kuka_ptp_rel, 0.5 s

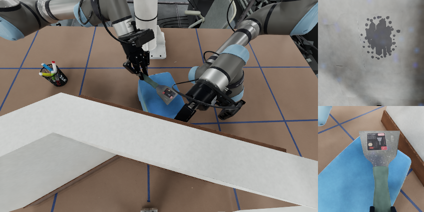R joints 22 -55 111 -79 82 25, 435 -13 221, 47 29 -83, 73 -66 17, 26. L joints -47 -135 -68 -178 -88 -122, 723 60 342, 69 -69 -21, 15 -15 98, 1. Camera 803 9 703, -41 7 -91, 6 100 5

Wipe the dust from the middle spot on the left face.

R: PTP_REL {A1 0.53, A2 0.45, A3 -3.99, A4 5.88, A5 4.76, A6 2.67}
R: GRIP(0.0)
L: PTP_REL {A1 -0.51, A2 1.71, A3 -1.36, A4 -0.32, A5 -0.46, A6 -0.17}
L: GRIP(1.2)
